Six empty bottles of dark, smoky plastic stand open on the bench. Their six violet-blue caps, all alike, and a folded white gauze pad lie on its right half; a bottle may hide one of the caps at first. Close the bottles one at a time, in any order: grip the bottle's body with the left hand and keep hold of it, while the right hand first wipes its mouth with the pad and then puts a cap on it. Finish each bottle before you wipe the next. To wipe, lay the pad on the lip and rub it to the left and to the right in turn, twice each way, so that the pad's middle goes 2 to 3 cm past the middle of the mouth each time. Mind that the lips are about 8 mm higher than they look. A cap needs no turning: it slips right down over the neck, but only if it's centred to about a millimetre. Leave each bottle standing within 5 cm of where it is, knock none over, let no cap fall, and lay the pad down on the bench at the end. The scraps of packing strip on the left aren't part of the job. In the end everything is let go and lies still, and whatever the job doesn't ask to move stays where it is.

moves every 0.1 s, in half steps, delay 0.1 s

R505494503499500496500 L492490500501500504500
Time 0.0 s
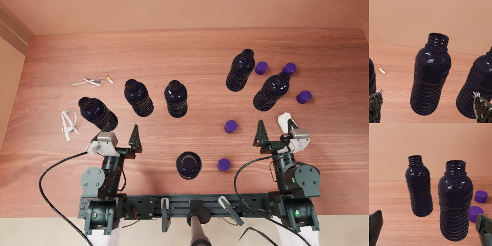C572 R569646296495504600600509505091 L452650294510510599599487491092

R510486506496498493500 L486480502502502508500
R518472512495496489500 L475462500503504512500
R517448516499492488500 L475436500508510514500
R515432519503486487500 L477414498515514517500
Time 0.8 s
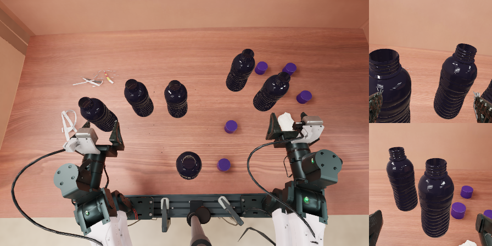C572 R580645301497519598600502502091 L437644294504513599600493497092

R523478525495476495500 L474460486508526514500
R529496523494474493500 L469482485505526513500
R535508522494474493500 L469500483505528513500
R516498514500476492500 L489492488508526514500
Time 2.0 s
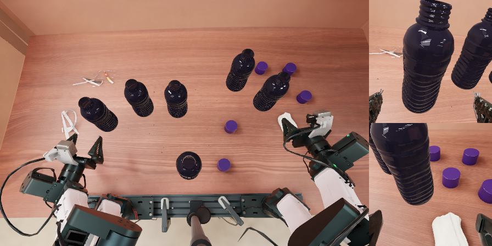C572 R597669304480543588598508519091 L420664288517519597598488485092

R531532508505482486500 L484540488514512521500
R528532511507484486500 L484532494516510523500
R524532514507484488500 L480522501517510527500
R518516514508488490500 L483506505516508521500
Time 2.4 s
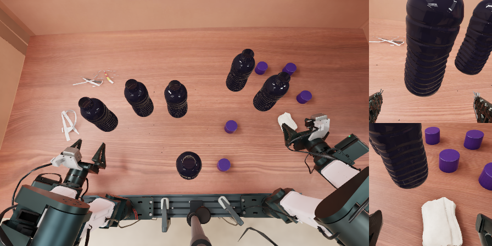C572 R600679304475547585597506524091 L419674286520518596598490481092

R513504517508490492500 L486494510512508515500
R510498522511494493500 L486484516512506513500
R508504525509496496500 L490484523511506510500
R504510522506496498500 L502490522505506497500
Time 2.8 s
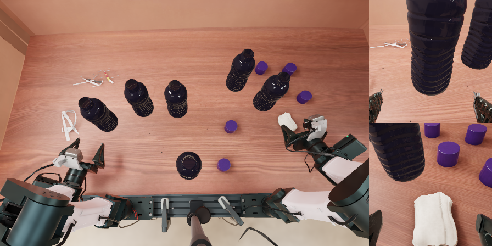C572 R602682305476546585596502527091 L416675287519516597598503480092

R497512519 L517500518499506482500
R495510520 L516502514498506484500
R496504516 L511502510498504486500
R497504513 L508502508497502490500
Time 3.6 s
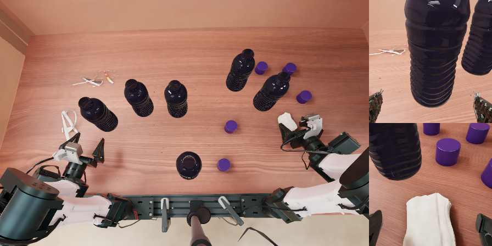C572 R602687308475545586596500528091 L417674292523514596597500476092

R496500509 L503500505
R496498509 L503500503
R498496509 L505500503
R498496509 L505498503
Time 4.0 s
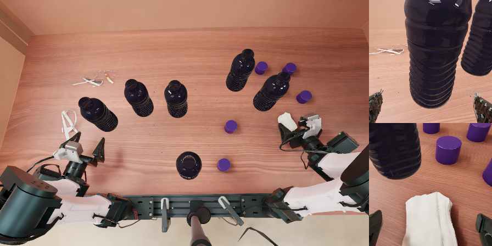C572 R602687309475545586596501528091 L417675292524514596597499476092

R498496507 L505498503
R498496507
R500496506
R502496506
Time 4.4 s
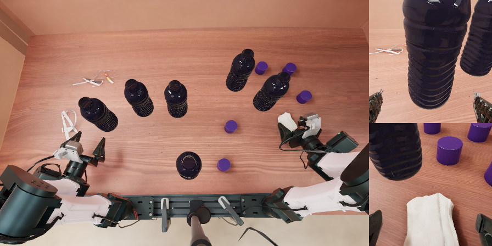C572 R601687309474545586596502528091 L418675292524514596597498476092

R503496503
R503496503
R501498502
hold
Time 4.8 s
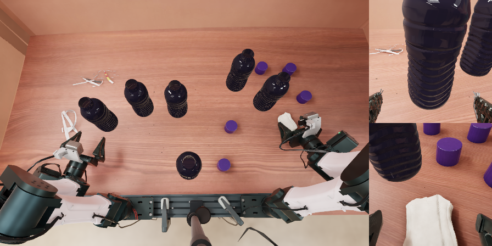C572 R601687309474545586596502528091 L418675292524514596597499476092

hold
R497510503502498499495 L504500509
R493522506502496499495 L511498518500504500500
R489530505499496502492 L511506520496504491500
R489526507499498502492 L507508519496502491500
R494518508501500502492 L501508520496500493500
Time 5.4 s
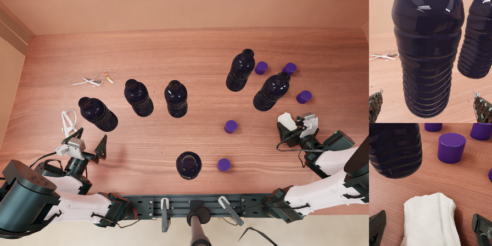C572 R601691311473544586595500530080 L420674296528513595596502472092

R497516505499500502492 L499510521496500493500
R498512501497502503492 L495510522496498493500
R500506500498502501492 L493508522497498495500
R502504499498502501492 L491506523
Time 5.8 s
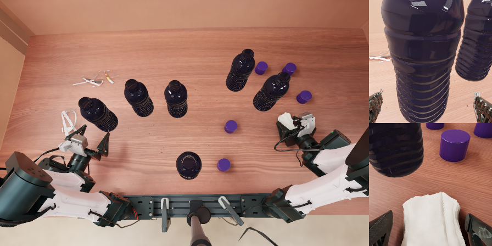C572 R600692311472543586595501530070 L422675298530513594595500470092

R501504498498502501492 L490504525498498499500
R501504498498502499492 L488504526
R501504498498502499492 L488504526498498501500
R501504498498502501492 L488504524
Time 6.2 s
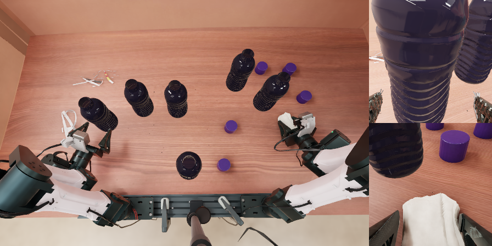C572 R600692312473544586595501530056 L423675301532514594595498468092

R499504498498500501492 L488502524501498502500
R499502498498500501492 L488502524501500502500
R499502498498500501492 L488504524
R500502500500500500492 L490504523
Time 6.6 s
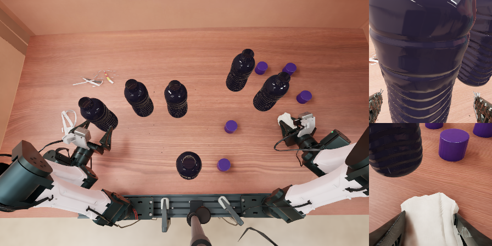C572 R600693311473544586596501530045 L423676304533514593594498467092

R500500500499500498492 L491504521
R500484500500500500495 L489504521500498500500
R500468500500500500495 L487502522
R496438499503498497506 L487502522
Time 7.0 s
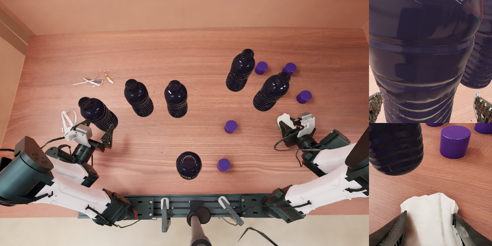C572 R599693310472546584595505529044 L424676306534514593594498466092

R494414502506498492500 L489502521501498502500
R474412494508492492500 L490502519
R457422486508488492500 L490502519
R459446484507488494500 L489502515501498502500
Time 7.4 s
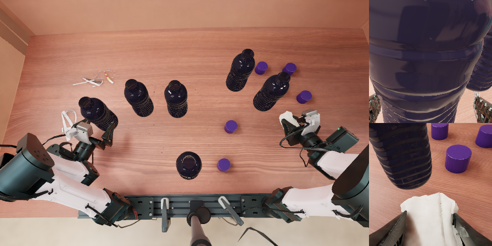C572 R596680310470546584595504531044 L424677308535514593594498465092

R444462477505486495500 L489502515
R428470469501484498500 L489502515
R426472470501482498500 L489502515501498502500
R427470475503482497500 L489502515
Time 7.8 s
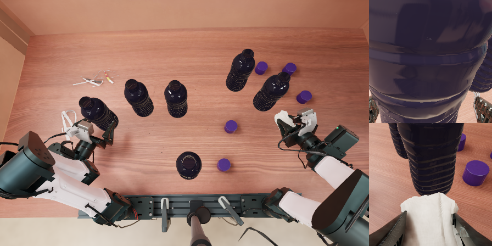C572 R586673306464546581592503539044 L425677309535514593594498465092

R423474481501482498500 L488500516
R416474480499482498500 L488500516501498502500
R418474486498484501500 L487500514
R421474492496484501500 L489502513
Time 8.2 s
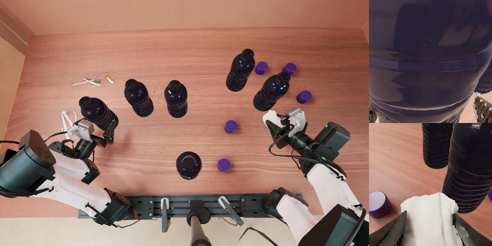C572 R573667305455545577586499551044 L425677310536514592593498464092

R422476493495486503500 L489502513
R452482498497492503500 L489502513
R456472505500494500500 L487500512
R446466508500492500500 L487500512
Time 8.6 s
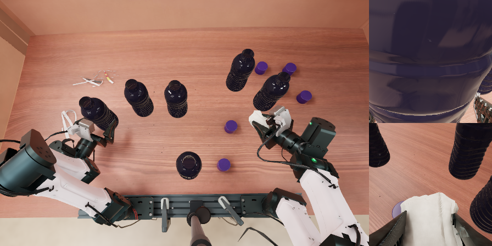C572 R561665303447548571581502559044 L425677310536514592593498464092

R433450511504488499500 L486500510
R433444513504488501500 L486500510
R433446511502490501500 L489502507
R432446509502490501500 L495502503
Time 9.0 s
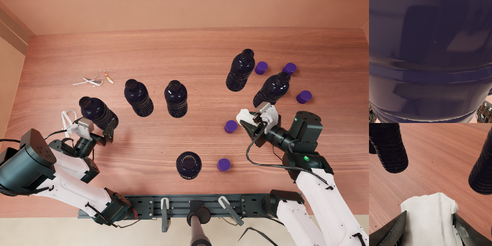C572 R548660304440548564573501568044 L424677311535514593594499465092

R457456509
R457456509502498501500
R448454505502496499500
R433444505504490501500
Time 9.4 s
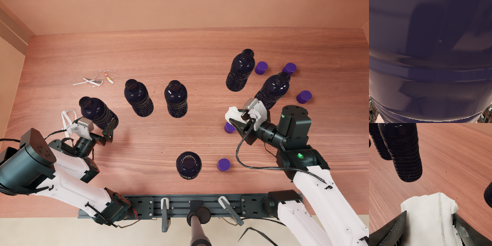C572 R538654303435548559568501573044 L424677312534514593594498465092

R456456507
R454460506501498502500
R445460504500496500500
R431450504502494501500
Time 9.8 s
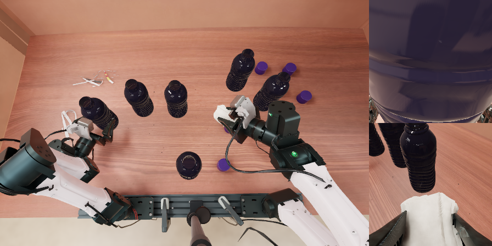C572 R527649302432549554563501578044 L424677312534514593594499465092

R454460508
R454462506501500502500
R445460504501498502500
R428450502503494503500
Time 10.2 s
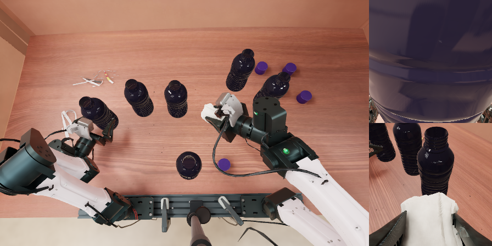C572 R519645302429549551559501581044 L424677312534514593594499465092

R452460506
R452462506503500503500
R442460507503500503500
R425454505503496503500
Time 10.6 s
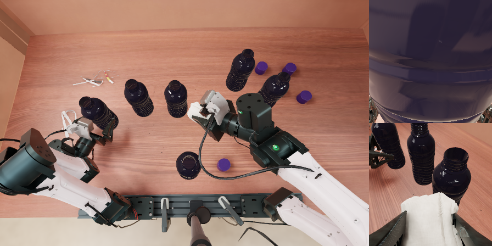C572 R507640301426548547554500584044 L424677312534514593594499465092

R448462507
R449464509503502503500
R440462509503500503500
R424456509
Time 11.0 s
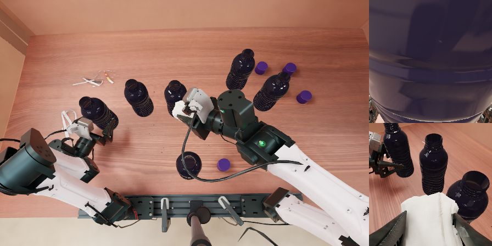C572 R496636301424548545551500586044 L424677312534514593594499465092

R449464509501500504500
R449466511
R439466514503502503500
R421462512503500505500
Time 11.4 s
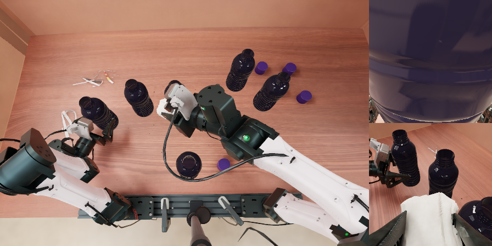C572 R486632301423547543548500588044 L424677312534514593594499465092

R445470510
R446470514502502506500
R436466517503502505500
R420464517503502505500
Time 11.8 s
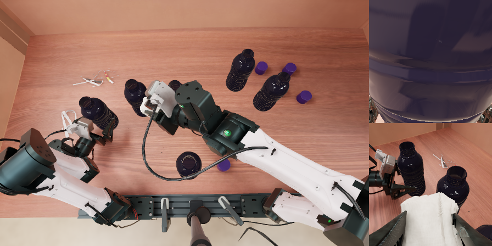C572 R474629302421546541546500589044 L424677312534514593594499465092

R445474512
R446476514501504504500
R437472519502504506500
R418470519503502505500
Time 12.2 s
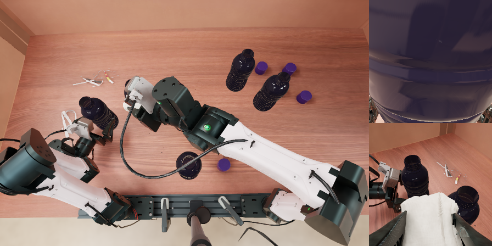C572 R462626304420545541545500589044 L424677312534514593594499465092

R443480513
R445492512
R443498513502504506500
R437502512502504506500
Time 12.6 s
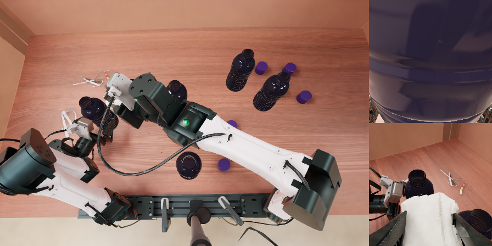C572 R452626305420544540545499590044 L424677312534514593594499465092

R451504511
R465504509502504506500
R475500508504504507500
R481504505503504505500
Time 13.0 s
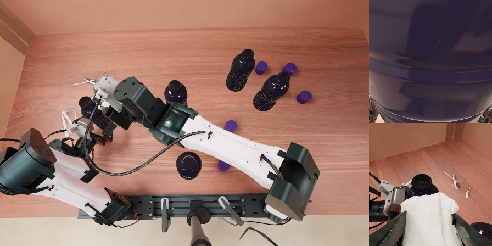C572 R445630305420544540545500590044 L424677312534514593594499465092

R485510504
R489508505
R491510504
R491514504
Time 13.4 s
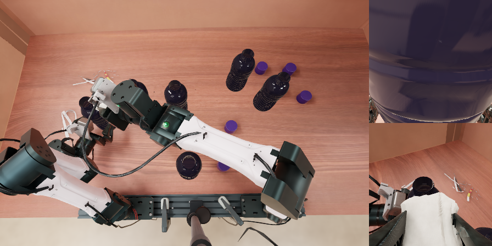C572 R444631305419543541545499589044 L424677312534514593594499465092

R490516503
R490522501
R492524502
R496522501
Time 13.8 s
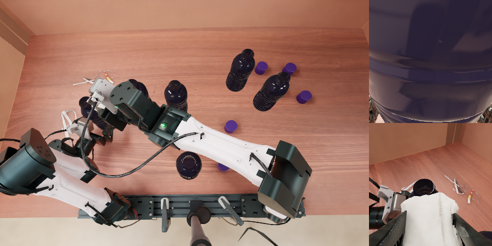C572 R442632305419542541545499589044 L424677312534514593594499465092

R499518502
R501516502
R501516502
R501516502
